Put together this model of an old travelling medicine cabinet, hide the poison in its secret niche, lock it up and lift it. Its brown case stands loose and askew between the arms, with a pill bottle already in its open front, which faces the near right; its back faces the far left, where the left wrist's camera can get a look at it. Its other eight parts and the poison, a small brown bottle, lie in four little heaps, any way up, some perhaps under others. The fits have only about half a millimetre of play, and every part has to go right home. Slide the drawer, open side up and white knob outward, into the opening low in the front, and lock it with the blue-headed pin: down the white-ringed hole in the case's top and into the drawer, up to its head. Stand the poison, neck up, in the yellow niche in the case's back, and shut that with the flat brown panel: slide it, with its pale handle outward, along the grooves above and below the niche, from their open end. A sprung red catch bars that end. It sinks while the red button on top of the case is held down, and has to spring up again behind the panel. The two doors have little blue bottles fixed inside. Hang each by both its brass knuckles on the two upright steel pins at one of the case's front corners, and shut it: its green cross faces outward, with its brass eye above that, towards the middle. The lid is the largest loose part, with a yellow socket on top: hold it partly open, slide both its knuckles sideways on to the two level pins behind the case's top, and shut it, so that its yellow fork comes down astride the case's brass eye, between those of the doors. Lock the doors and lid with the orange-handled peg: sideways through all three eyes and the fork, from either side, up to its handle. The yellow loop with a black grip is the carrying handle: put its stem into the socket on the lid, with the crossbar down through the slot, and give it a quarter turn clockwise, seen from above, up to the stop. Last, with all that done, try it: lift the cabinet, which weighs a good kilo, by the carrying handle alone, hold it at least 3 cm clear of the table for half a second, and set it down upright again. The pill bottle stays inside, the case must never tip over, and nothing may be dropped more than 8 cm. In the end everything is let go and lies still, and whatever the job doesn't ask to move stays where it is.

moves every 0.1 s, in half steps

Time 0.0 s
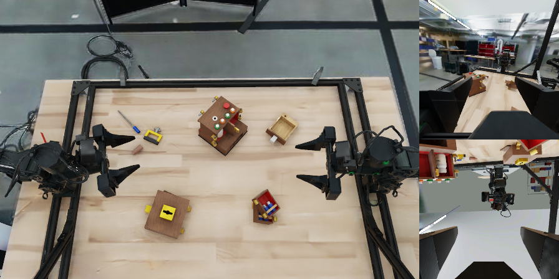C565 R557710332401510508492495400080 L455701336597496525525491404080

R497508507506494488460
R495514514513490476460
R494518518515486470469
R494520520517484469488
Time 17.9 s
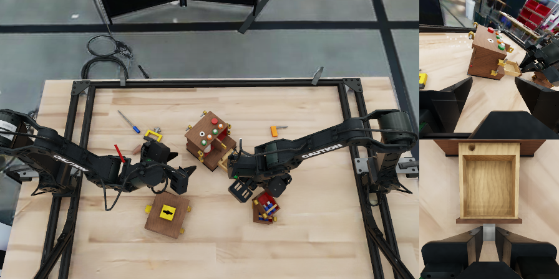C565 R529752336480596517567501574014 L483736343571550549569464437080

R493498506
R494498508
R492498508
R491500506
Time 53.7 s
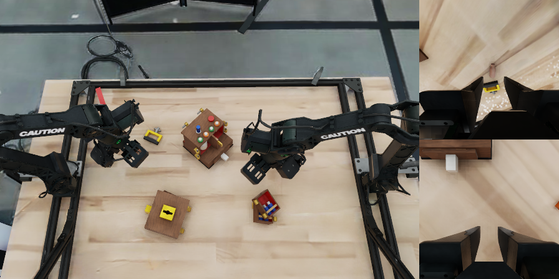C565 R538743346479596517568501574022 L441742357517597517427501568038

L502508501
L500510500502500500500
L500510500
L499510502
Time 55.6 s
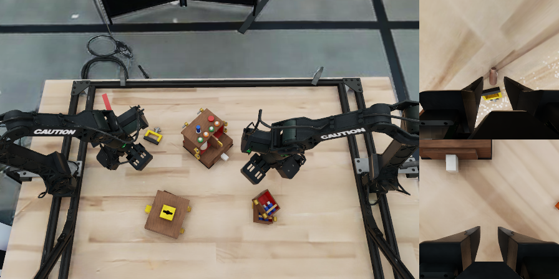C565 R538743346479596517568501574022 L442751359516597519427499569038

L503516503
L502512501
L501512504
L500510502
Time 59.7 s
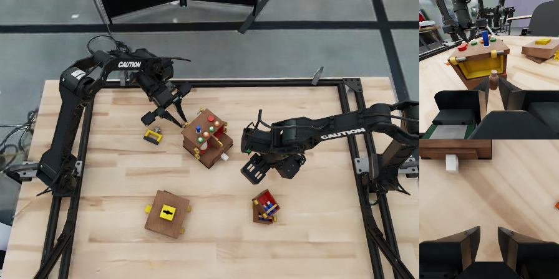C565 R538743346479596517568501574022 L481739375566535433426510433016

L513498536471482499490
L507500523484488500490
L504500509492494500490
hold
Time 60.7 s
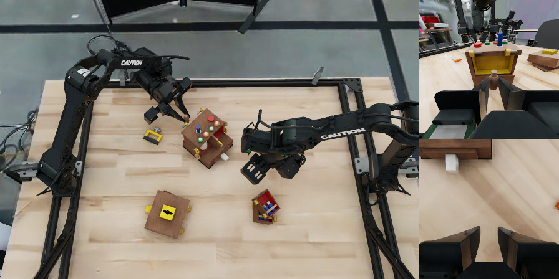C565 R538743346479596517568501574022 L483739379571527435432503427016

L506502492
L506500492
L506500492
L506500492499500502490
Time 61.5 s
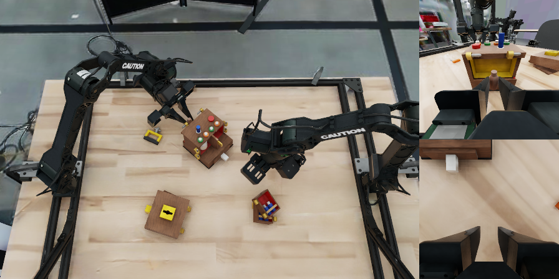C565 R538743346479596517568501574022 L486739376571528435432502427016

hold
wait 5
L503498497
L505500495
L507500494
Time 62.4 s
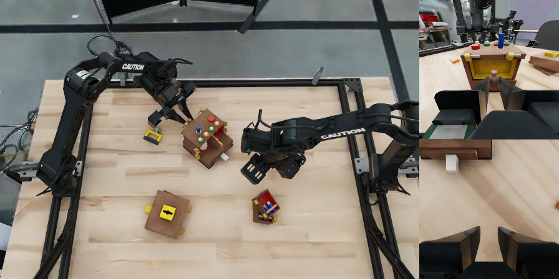C565 R538743346479596517568501574022 L486739375571528435432502427016

L505500495
L505500497
L507500494
L507502494
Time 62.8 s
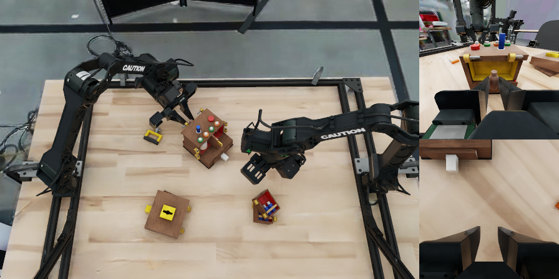C565 R538743346479596517568501574022 L487739374571528435432501427016

L505500495
L505500495
L505500495
L507500494
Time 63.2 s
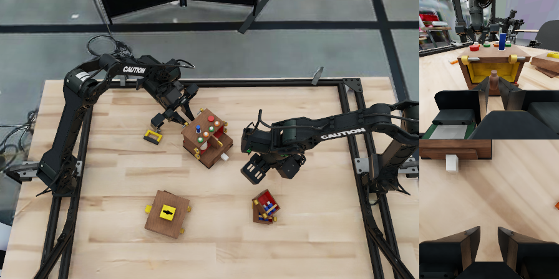C565 R538743346479596517568501574022 L488739373570528435432501427016

L507500494
L505498497
L505500495
L506500492
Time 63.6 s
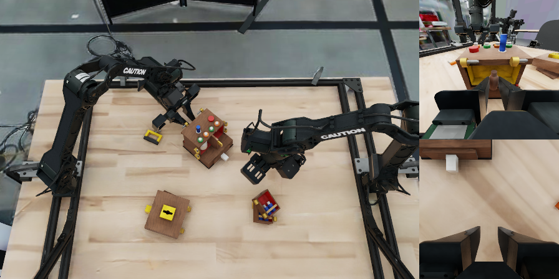C565 R538743346479596517568501574022 L489739372570528435432501427016

L506500492
L507500494
L507500494
L507500494
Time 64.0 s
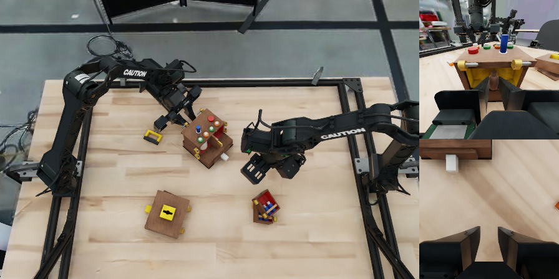C565 R538743346479596517568501574022 L491739371570528435432501427016

L507500494
L507500494
L505500495
L505500495
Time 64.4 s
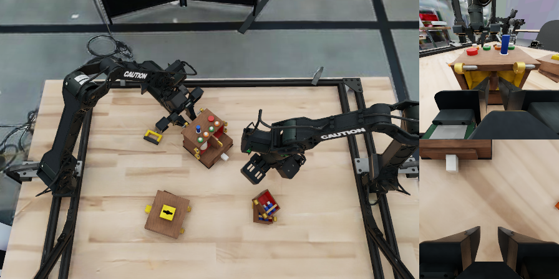C565 R538743346479596517568501574022 L492739370570528435432501427016

L505500495
L507502494
L507502494
L503502495
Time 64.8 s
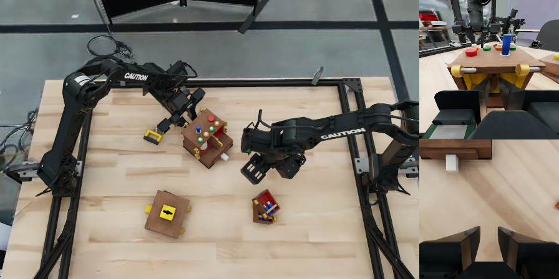C565 R538743346479596517568501574022 L493740369570528435432501427016

L500502500
L500506500
L502504500
L502504500
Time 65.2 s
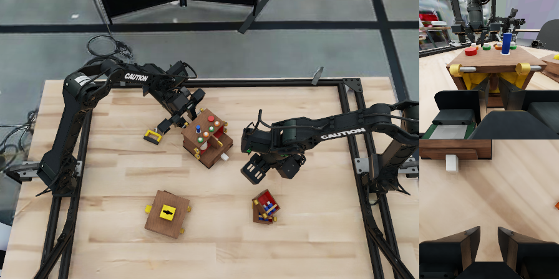C565 R538743346479596517568501574022 L493740369570528435432502427016

L500506500
L500506500
L500506500
L500504500
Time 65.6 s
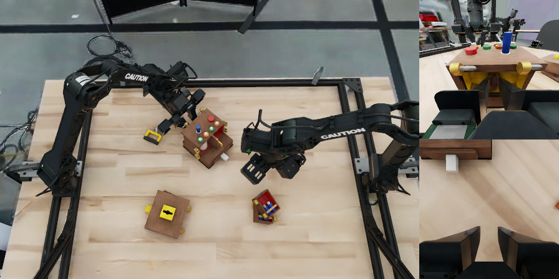C565 R538743346479596517568501574022 L493740369571527435432502427016

hold
L500504500
L500504500
L500500500
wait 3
L500500500500500500514
L500502500500500500509
L500500500500500500507
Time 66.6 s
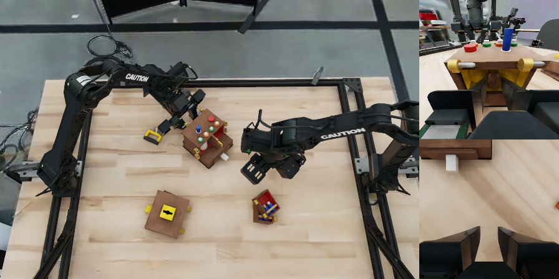C565 R538743346479596517568501574022 L493741369570528435432501427025

hold
hold
hold
L492496508
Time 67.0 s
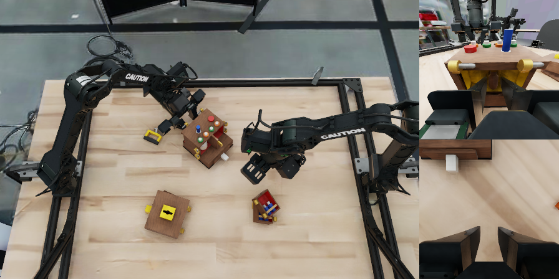C565 R538743346479596517568501574022 L493741369570528435432501427025

L483494514
L478492520
L478494520
L487496513
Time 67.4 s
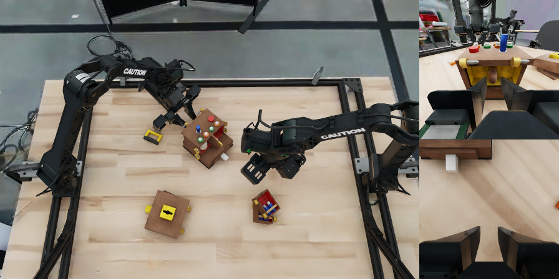C565 R538743346479596517568501574022 L489739372571527435432501427025

L484496502500502502500
L478492495503506505500
L473492492503508505500
L472490494505506505500
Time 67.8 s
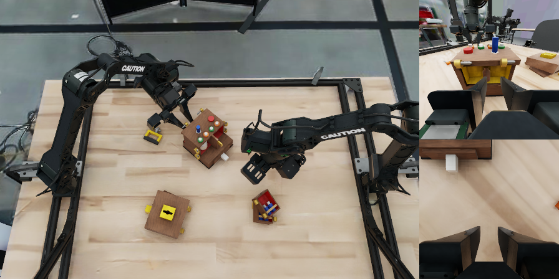C565 R538743346479596517568501574022 L485738371567530432429500430025

L474490494505506503500
L474492488503508505533
L476492485503508505533
L476492483506508507522
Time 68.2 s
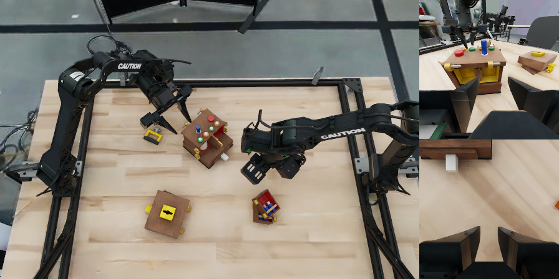C565 R538743346479596517568501574022 L480736369563534430425500433055

L476492483506508507505
L476492483505508505500
L477492481505510505500
L485494487503506505500
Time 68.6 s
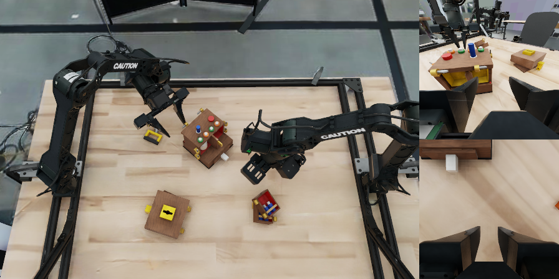C565 R538743346479596517568501574022 L476734366557539428422500438057

L484496485503506505500
L481494482505508505500
L478494478506510507500
L478492478505510505500
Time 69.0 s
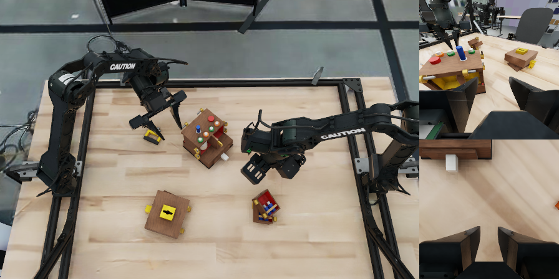C565 R538743346479596517568501574022 L472733362551544426418499443057

L479492480507510504500
L479494480508510506500
L481494480508510506500
L482492477508510506500
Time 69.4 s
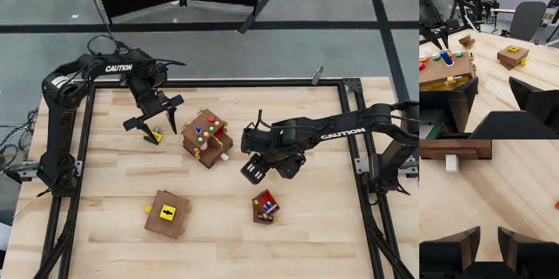C565 R538743346479596517568501574022 L468731358544549425414498449057

L482492477507510504500
L480494476507510504500
L480494476506510507500
L486496483505508505500
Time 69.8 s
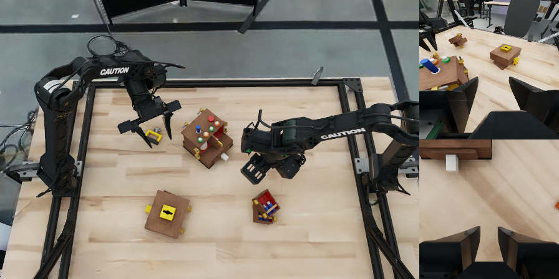C565 R538743346479596517568501574022 L465729354537554424411497455057

L488494482507510504500
L487494478507510504500
L484494475510512506500
L484494475508512506500
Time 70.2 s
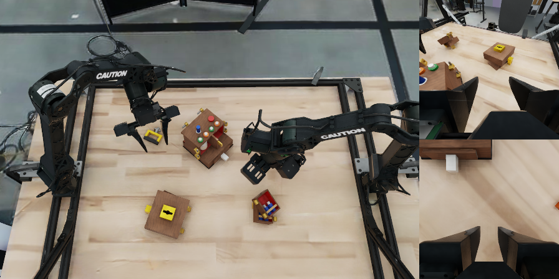C565 R538743346479596517568501574022 L462728349529559425408497462057

L485494479508510506500
L486494475510512506500
L487496472510512506500
L489494472510512506500
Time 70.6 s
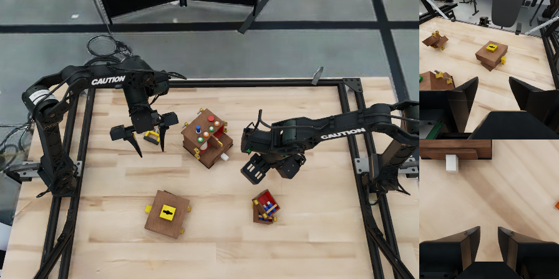C565 R538743346479596517568501574022 L460727344520565427405495469057

L490494474512512506500
L492496481509510504500
L493496481509510504500
L496496476509512504500
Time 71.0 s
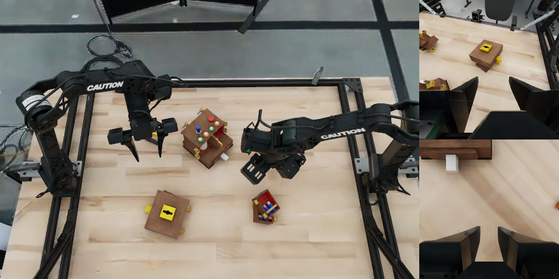C565 R538743346479596517568501574022 L458726340513570430403494477057

L495496470512514506500
L496496472512514506500
L500496473513514503500
L502498473513514503500
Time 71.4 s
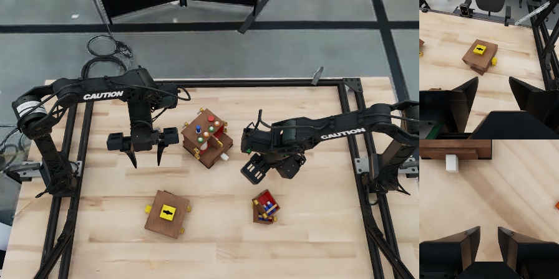C565 R538743346479596517568501574022 L457725334503576435401493486057

L504498472513514503500
L504498474511512504500
L507498476513512503500
L509498475513512503500
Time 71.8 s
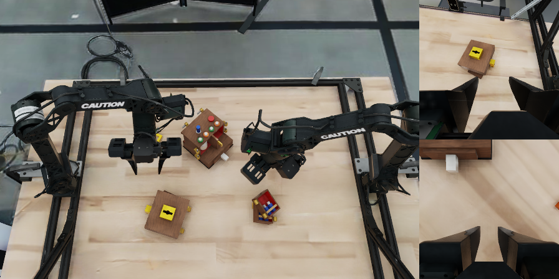C565 R538743346479596517568501574022 L458725329495581442401491495057

L511498475513514501500
L512498474513514501500
L513500476513514501500
L515502476513512501500
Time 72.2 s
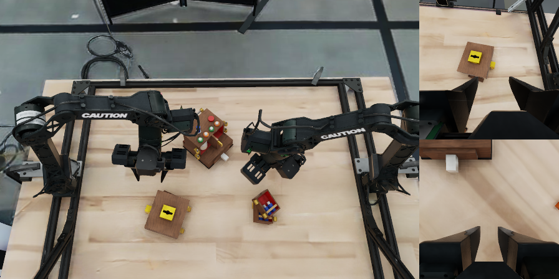C565 R538743346479596517568501574022 L460725324489586450401490504057

L517502476513512501500
L517502477513512501500
L513500485508508500500
L513502487508508500500
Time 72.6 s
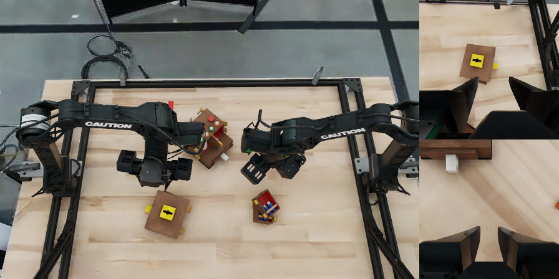C565 R538743346479596517568501574022 L463725320485589458401489510057

L516502482510510500500
L519504477510512500500
L520504481510510500500
L519504483510510500500
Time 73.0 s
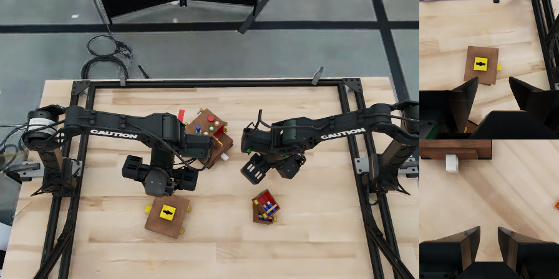C565 R538743346479596517568501574022 L467726316482592466402488517057

L519504483510510500500
L519506483508508500500
L517506486508508500500
L516506488508506500500
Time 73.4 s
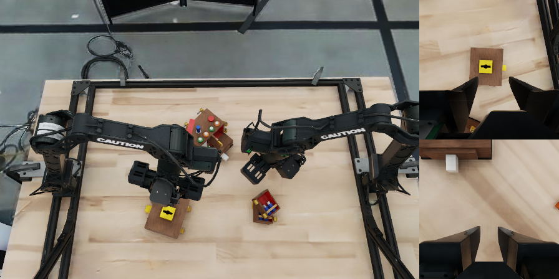C565 R538743346479596517568501574022 L470727313481594472403487522057

L514506489508506500500
L512504489506506499500
L512502491506506499500
L506506492
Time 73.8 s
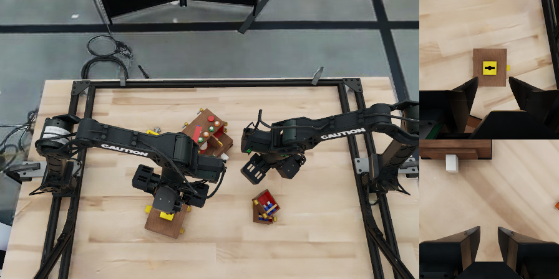C565 R538743346479596517568501574022 L473728310480595477404486526057

L503510495
L501512498
L500512498
L499512496
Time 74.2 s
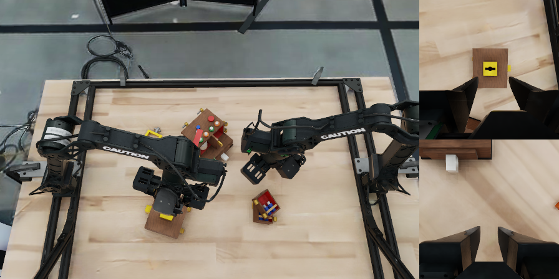C565 R538743346479596517568501574022 L472730310480595478405485526057

L499510496
L501508498
L501510498502502500500
L500510498
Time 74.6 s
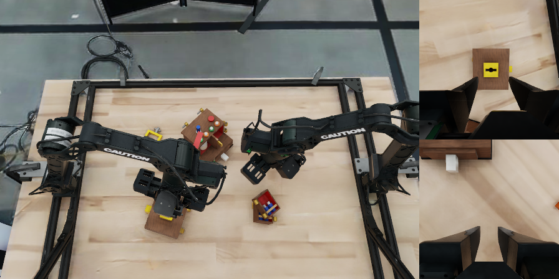C565 R538743346479596517568501574022 L473732309480596478405486526057

L499510496
L500510498
L501508498
L501510498
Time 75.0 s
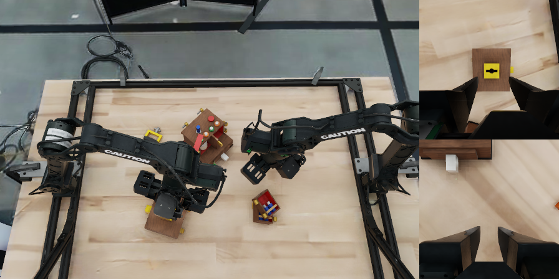C565 R538743346479596517568501574022 L473734309480596479405486527057

L501508498
L500504500
hold
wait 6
L499512496
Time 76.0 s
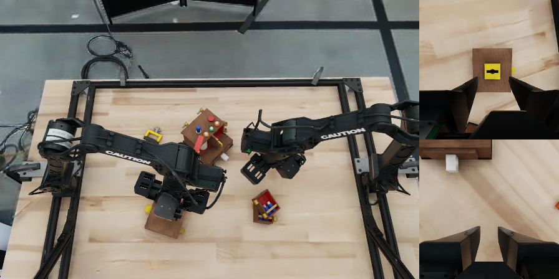C565 R538743346479596517568501574022 L472735309480596479405486527057

L497524495
L497526495
L499524494
L496526493
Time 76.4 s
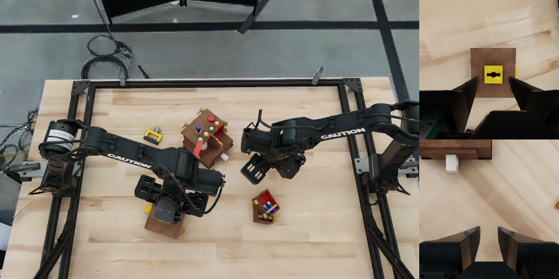C565 R538743346479596517568501574022 L472740307480596479405486527057

L499520494
L499516496
L500508498
L498506500
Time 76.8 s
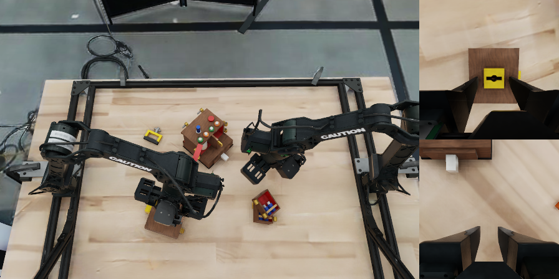C565 R538743346479596517568501574022 L471742307480596479405485527057

L500502500502500500460
L500500500502502500460
L502500500500500500460
L502500500500500500465
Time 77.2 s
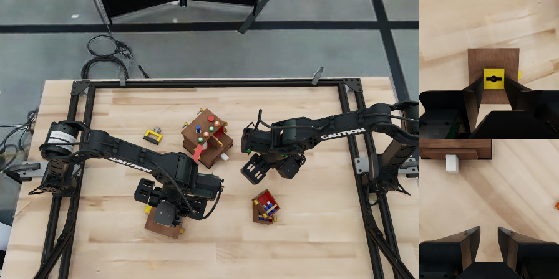C565 R538743346479596517568501574022 L471743307480596479405485527036

L500500500500500500465
L500500500500500500465
L500494500
L500488500
L500474500
L498462500
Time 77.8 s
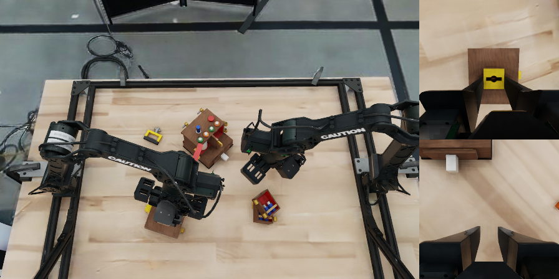C565 R538743346479596517568501574022 L471740307480596479405485527036

L498450500
L500444500
L500464500
L500488500
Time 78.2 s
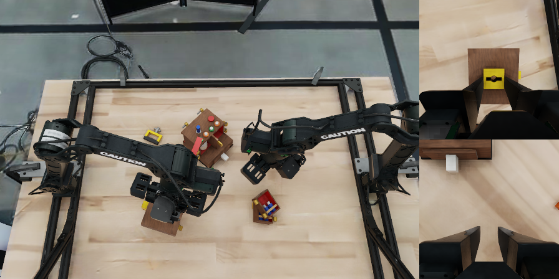C565 R538743346479596517568501574022 L471731307479596479405485527036

hold
hold
hold
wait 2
L508488492500490498490
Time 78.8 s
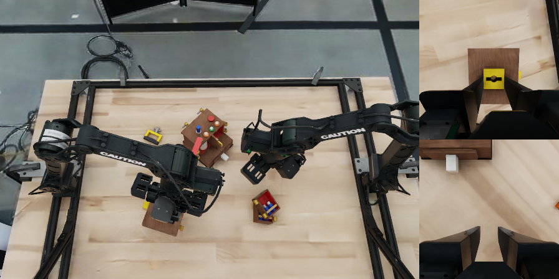C565 R538743346479596517568501574022 L472731306480596479404486526036

L517478484500480498490
L527468475498470499490
L530464472496464501490
L529468473498466500490
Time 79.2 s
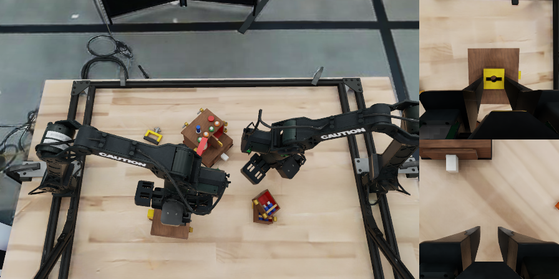C565 R538743346479596517568501574022 L477725302485596475401486506036

L525472476498472500490
L514484489500484500490
L505494497
hold
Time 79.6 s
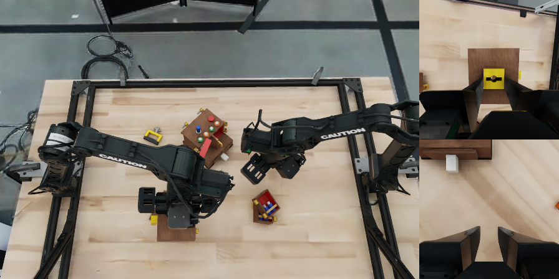C565 R538743346479596517568501574022 L479723300488596474401486496036

hold
hold
L501502498500498498490
L510510491500490500490
L523520484500480500490
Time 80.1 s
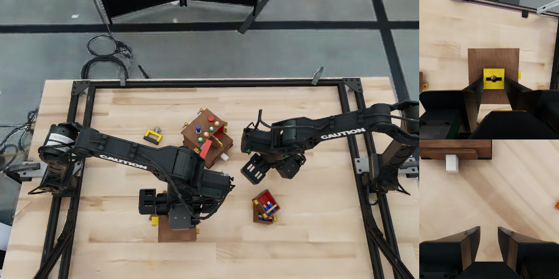C565 R538743346479596517568501574022 L480724299489596474401486492036

L534528478500470498490
L541534472500464498490
L544538467500458498490
L547540462498456499490
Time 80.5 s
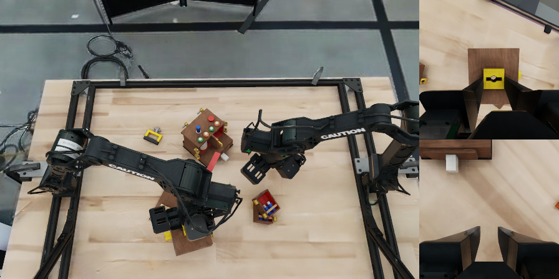C565 R538743346479596517568501574022 L488731293497596473407487466036

L544540461496454499490
L541540464496456501490
L535536467496460501490
L530530468494466499490
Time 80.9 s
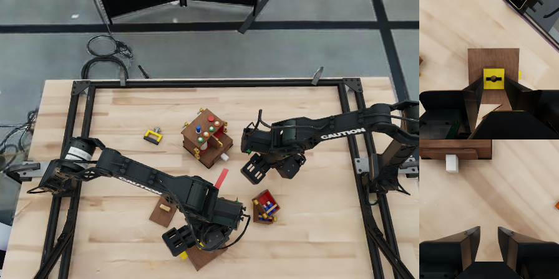C565 R538743346479596517568501574022 L496739286505596472421487441036

L525520476494474499490
L515514486496484499490
L507506494
hold
